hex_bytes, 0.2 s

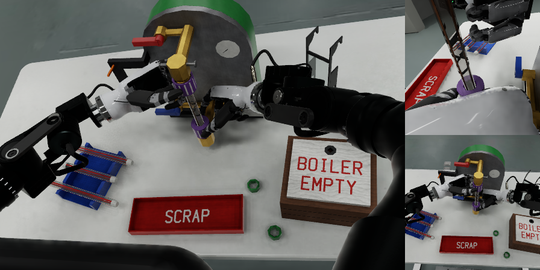R -143 634 457, -88 40 -24, -18 19 97, 37, tips -42 121 189, -44 176 205, -49 122 151, -69 128 142, -89 134 133. L -144 495 457, 86 -41 -32, 37 7 92, 36, tips 37 93 198, 40 163 210, 44 111 154, 66 116 149, 87 119 142. Camera 714, -18 81 56, 98 22 0

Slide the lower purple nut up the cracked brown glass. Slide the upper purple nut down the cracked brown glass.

8227FA7F482E7F57EBC5A80080080080080080080080080080080080080080080080E80380280880880FCBC800800800800800800800800800800800800800800800
